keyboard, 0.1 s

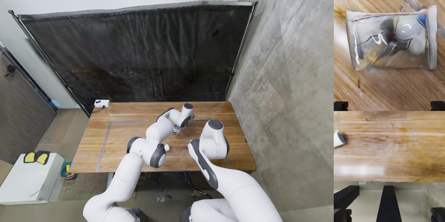R 240 847 387, 0 100 0, 100 0 6, 78. L 167 1059 687, 0 100 0, 68 0 73, 78. Camera 1165, 1 77 64, 100 -2 0

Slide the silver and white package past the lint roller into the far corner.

L> f2
